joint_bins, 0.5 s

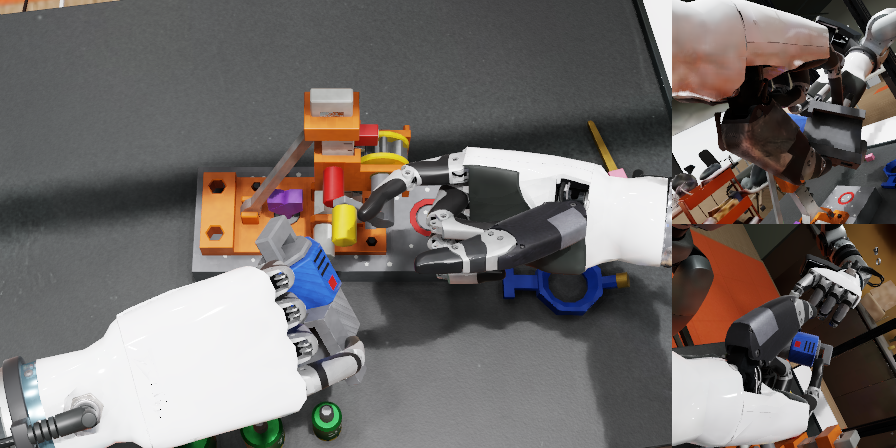R joints -33 -29 -3 15 23 39 68, 300 -30 247, -33 91 27, 79 42 -44, 51, tips 11 72 185, 0 139 184, -11 82 116, -28 85 117, -46 87 119. L joints -26 66 -20 -11 60 -51 22, 252 32 195, 33 -52 -79, 11 85 -52, 51, tips 6 -68 187, -4 -137 182, -16 -83 118, -33 -83 117, -51 -87 118. Camera 94 36 769, 39 -5 -92, -14 -99 0

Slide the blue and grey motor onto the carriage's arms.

128 128 128 128 128 128 128 157 128 128 128 128 128 128 128 128 128 128 128 128 128 128 128 118 131 128 78 131 143 77 2 128 128 128 128 128 128 128 128 128 128 128 128 128 128 128
